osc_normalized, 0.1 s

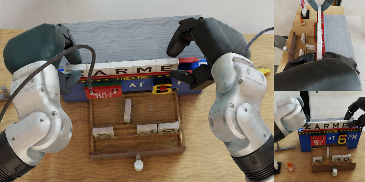R 400 -67 234, -7 73 -68, 100 9 0, 24, tips -26 63 124, -26 94 123, -58 39 54. L 386 93 234, 4 -42 -91, 100 9 0, 9, tips 12 74 122, 10 84 121, 46 35 50. Camera 144 -8 880, 31 0 -95, 2 -100 0

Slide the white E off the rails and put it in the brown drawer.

[0.000, 0.000, 0.000, 0.000, 0.000, 0.000, 0.46, 0.000, 0.000, 0.000, 0.000, 0.000, 0.000, 0.000, 0.000, 0.000, 0.000, 0.000, 0.000, 0.000, 0.000, 0.000, 1.00, 0.000, 0.000, 0.000, 0.000, 0.000, 0.000, 0.000, 0.000, 0.000]
